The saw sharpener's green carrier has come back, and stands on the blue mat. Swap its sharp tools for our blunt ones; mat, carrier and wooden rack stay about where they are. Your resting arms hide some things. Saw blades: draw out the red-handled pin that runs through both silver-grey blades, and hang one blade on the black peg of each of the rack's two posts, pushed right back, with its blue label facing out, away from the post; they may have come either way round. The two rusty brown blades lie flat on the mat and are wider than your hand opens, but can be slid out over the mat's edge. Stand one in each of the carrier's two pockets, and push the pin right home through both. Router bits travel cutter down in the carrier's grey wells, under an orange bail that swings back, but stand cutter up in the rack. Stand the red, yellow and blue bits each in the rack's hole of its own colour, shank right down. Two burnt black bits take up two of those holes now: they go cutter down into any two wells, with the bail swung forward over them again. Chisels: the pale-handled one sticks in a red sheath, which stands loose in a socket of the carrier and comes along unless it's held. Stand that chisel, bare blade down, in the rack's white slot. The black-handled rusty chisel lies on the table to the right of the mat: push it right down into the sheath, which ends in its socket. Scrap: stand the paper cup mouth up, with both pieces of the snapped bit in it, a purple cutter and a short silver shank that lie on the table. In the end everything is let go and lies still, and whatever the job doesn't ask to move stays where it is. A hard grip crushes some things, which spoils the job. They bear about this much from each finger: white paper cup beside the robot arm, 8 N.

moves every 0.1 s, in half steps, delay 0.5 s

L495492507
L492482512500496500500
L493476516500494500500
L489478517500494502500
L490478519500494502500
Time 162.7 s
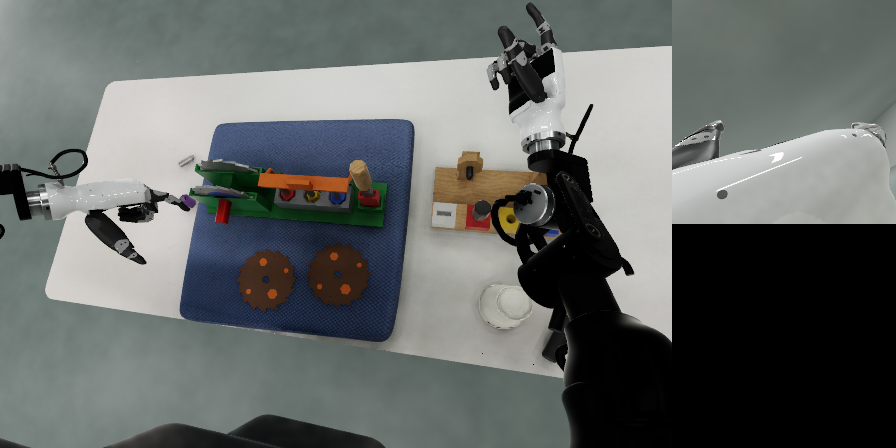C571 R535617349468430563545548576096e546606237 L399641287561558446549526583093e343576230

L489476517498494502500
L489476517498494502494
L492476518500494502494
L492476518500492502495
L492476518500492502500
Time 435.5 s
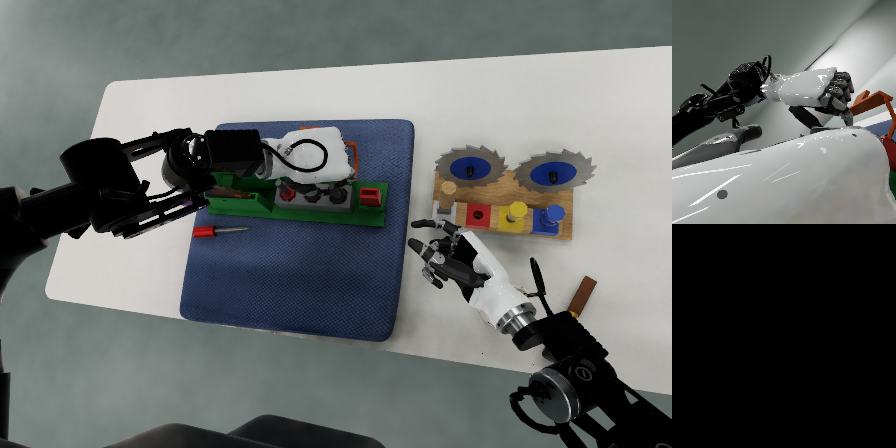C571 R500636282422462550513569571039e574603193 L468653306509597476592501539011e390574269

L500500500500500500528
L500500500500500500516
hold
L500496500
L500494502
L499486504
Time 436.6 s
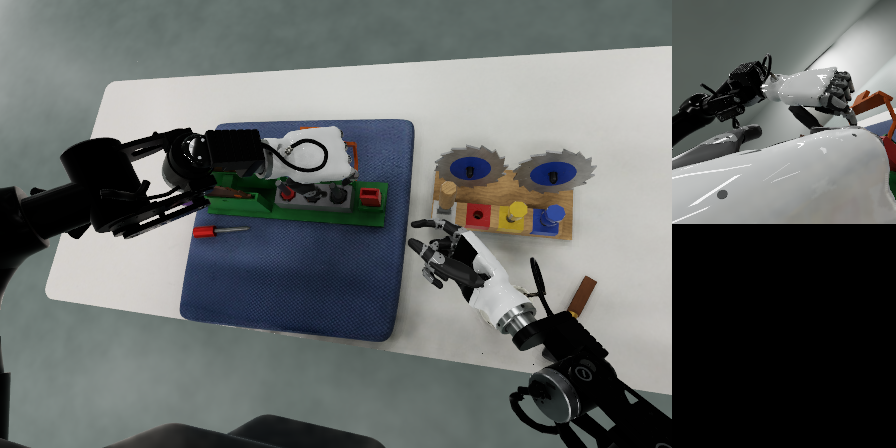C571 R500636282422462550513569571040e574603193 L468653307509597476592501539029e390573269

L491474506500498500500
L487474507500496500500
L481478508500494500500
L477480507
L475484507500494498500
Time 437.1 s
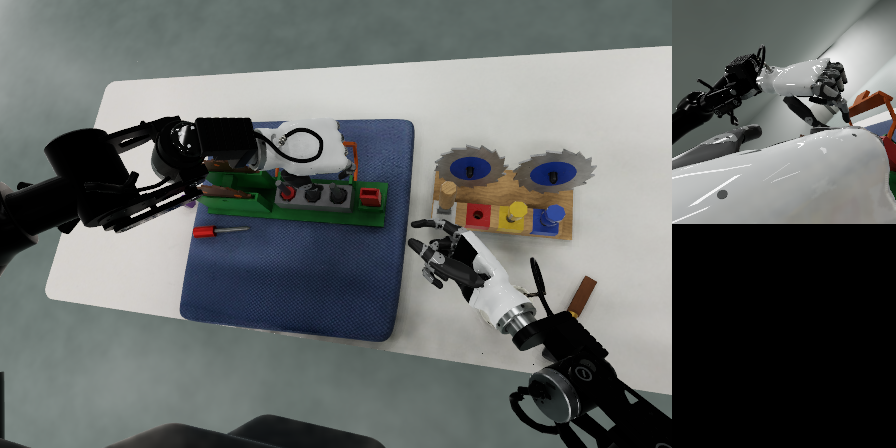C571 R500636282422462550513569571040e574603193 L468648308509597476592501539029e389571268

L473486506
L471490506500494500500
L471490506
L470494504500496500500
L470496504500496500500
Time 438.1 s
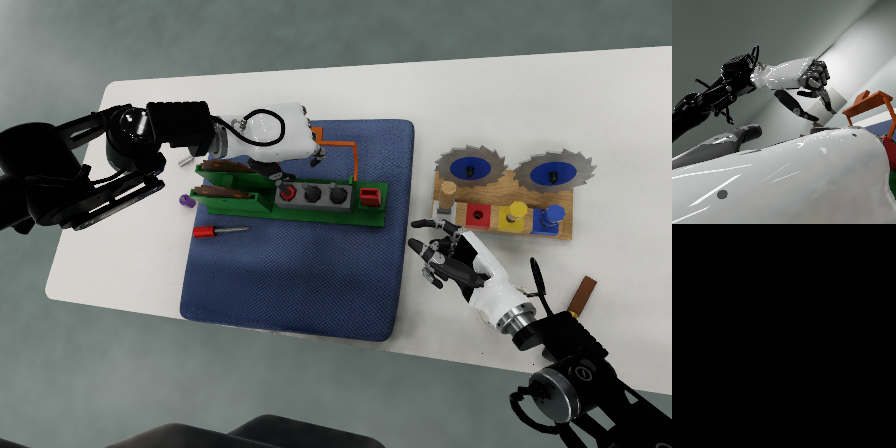C571 R500636282422462550513569571040e574603193 L457641311511597477589500546029e381567265

L480504500
L482504500498496500500
L484506499
L484506499
L485504499500498500500
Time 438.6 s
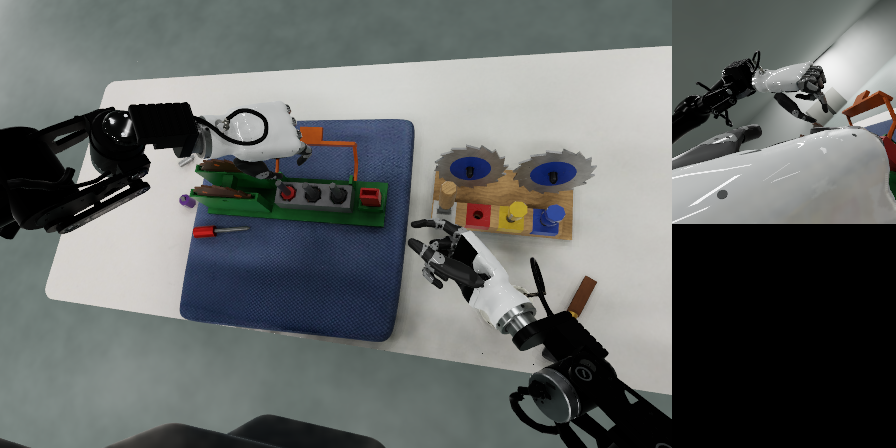C571 R500636282422462550513569571040e574603193 L452641312512597478587500549029e377566264

L487506499
L489506498500498500500
L491506498
L492506500500498498500
L492506500
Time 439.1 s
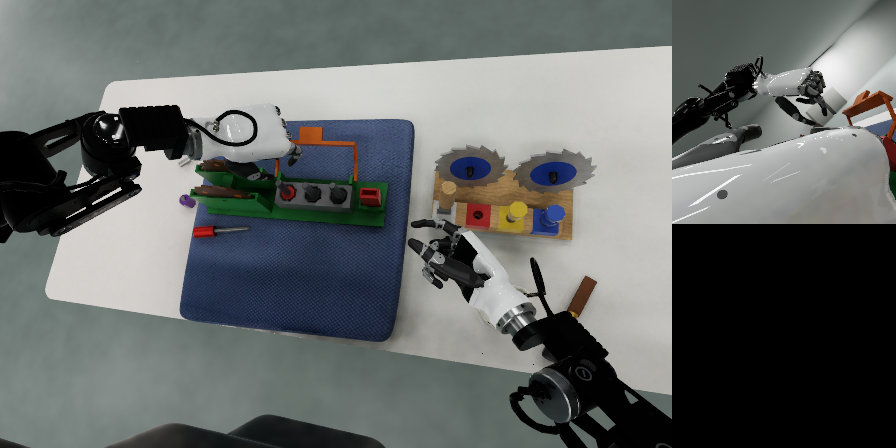C571 R500636282422462550513569571040e574603193 L448642312512597478586501551029e375566263

L489506498498496500500
L494504499
L496504499
L495506497
L493508497
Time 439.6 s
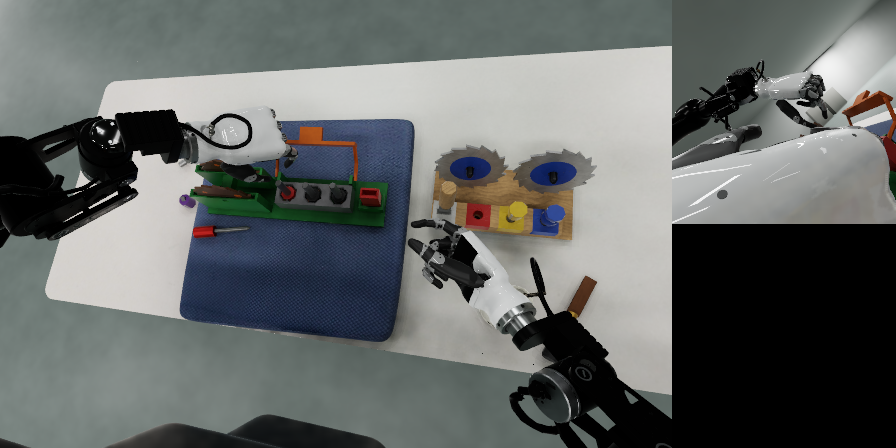C571 R500636282422462550513569571040e574603193 L446644312513597478585500552029e373567262

L494508499500498500500
L496508499
L495508497
L495508497500498500500
L496504499
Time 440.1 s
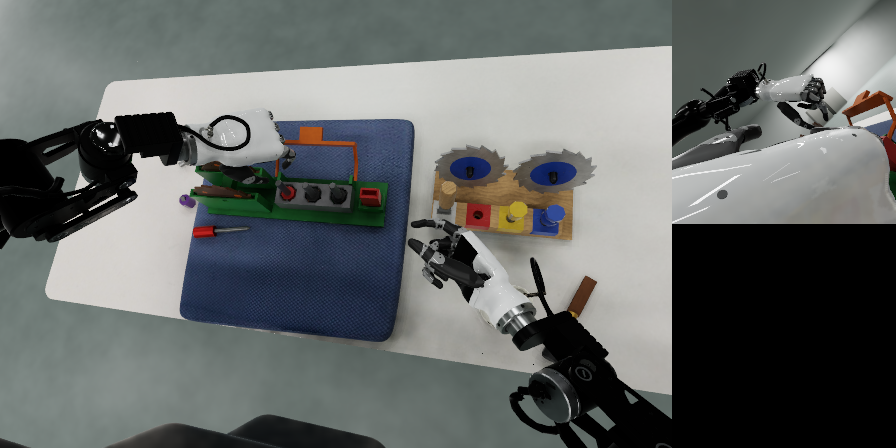C571 R500636282422462550513569571040e574603193 L445645312513597478585500553029e372567262

L497502497
hold
hold
hold
hold
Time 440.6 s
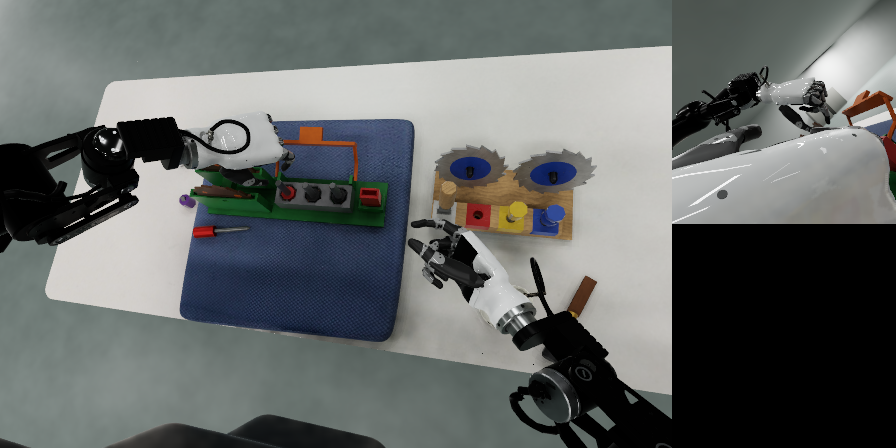C571 R500636282422462550513569571040e574603193 L444647312514597478584500554029e372568262

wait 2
L500506500
L502512498
L502512498
L503510497498500500500
L503510497
L502510498
L502510500
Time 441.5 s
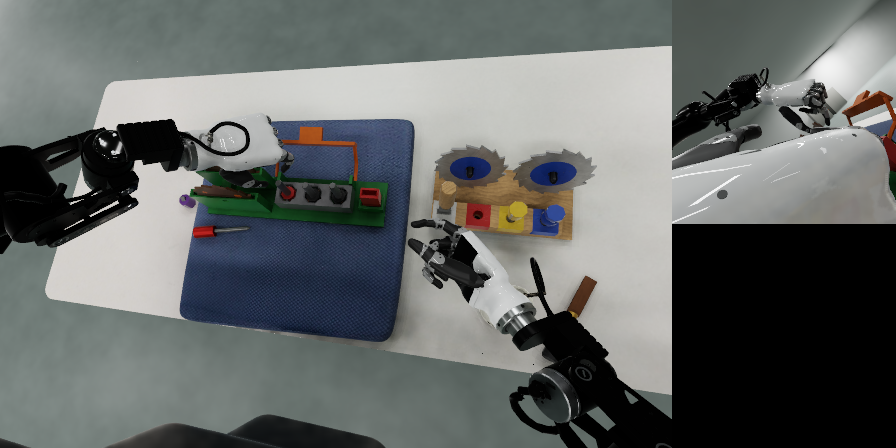C571 R500636282422462550513569571040e574603193 L444647311514597478584500555029e372568262

L502508500
L502508500
L502508498
L502508498
L502508498
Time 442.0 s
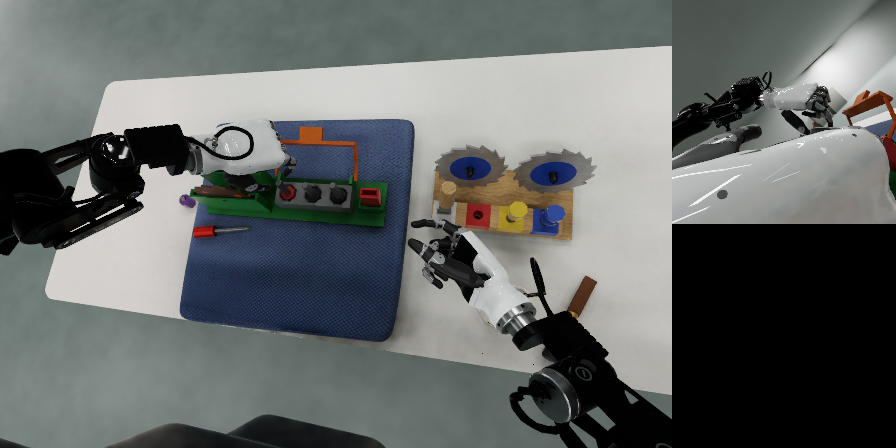C571 R500636282422462550513569571040e574603193 L444650311514596477584501555029e372570262

L503508497
L503508497
L504508499
L504508499
L502508500
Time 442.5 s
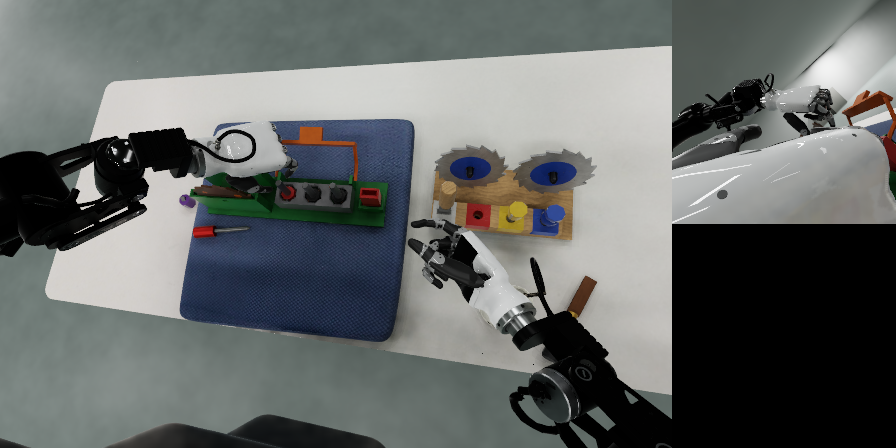C571 R500636282422462550513569571040e574603193 L444652310514596478583501555029e372571262

L502504500500500498468
L500502500500500498468
L500500500500500500494
L500500500500500500494
L500500500500500500494
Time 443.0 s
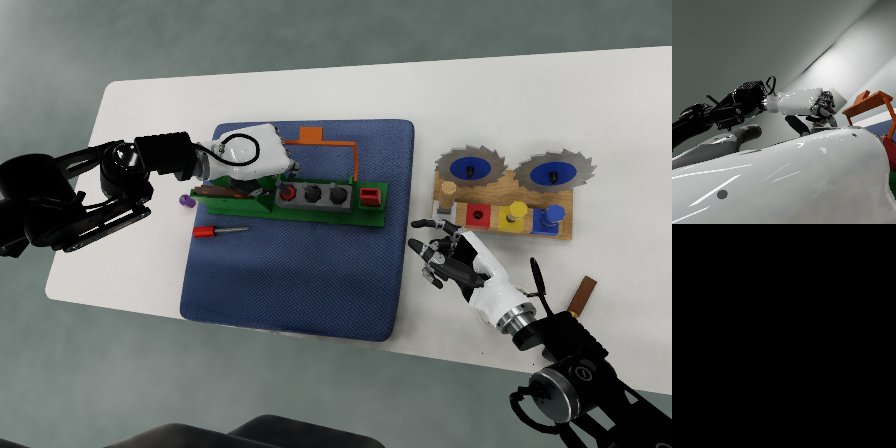C571 R500636282422462550513569571040e574603193 L445654310514596477584501555029e373572263

hold
R492502500499498504500 L500490500
R486504501498498509500 L500480500
R482506502498500509500 L502470502
R482504500497500507500 L502470502
R482504500497498507500 L500470502
R482506500497498507500 L500470502
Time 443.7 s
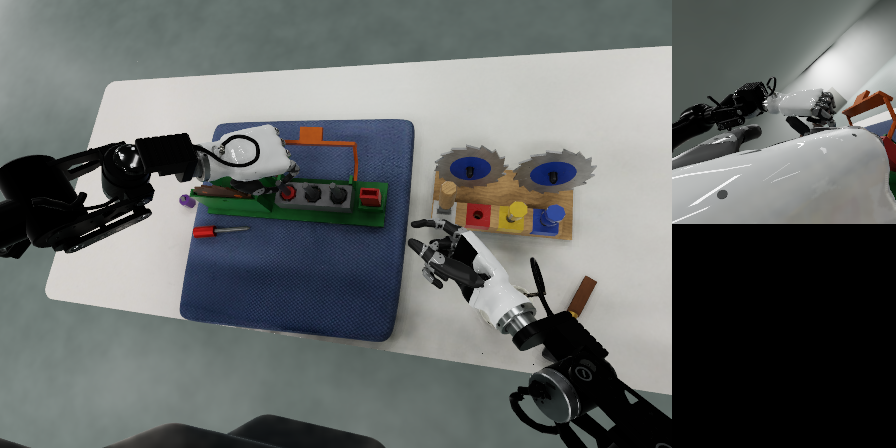C571 R500636282422462550512569571040e574603193 L445654310515596477584500555011e372572263

R480506502 L502470502
R480504500499500504500 L502470502
R482504500 L502468502500500498494
R482506500499498504500 L502466500
R482506502 L502468500500498498494
